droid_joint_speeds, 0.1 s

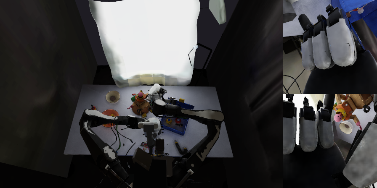R joints 18 -80 39 -49 -84 -34, 387 -90 303, -2 -20 -98, -95 -29 7, 64, tips 31 119 77, 34 29 83, 22 77 10, 38 76 -3, 52 74 -17. L joints 39 -80 59 60 -18 19, 260 -47 25, -61 -18 -77, 28 -96 0, 60, tips 30 -111 77, 31 -26 80, 21 -71 12, 36 -70 -1, 51 -70 -13. Camera -127 9 1200, 53 3 -85, 4 -100 -2

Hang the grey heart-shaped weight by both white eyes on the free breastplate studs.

[0.00, 0.00, 0.00, 0.00, 0.00, 0.00, 0.25, 0.000, 0.000, 0.000, 0.000, 0.000, 0.000, 0.000, 0.000, 0.000, 0.000, 0.000, 0.000, 0.000, 0.000, 0.000, 0.08, -0.07, 0.09, -0.13, -0.05, 0.18, 0.30, 0.000, 0.000, 0.000, 0.000, 0.000, 0.000, 0.000, 0.000, 0.000, 0.000, 0.000, 0.000, 0.000, 0.000, 0.000]
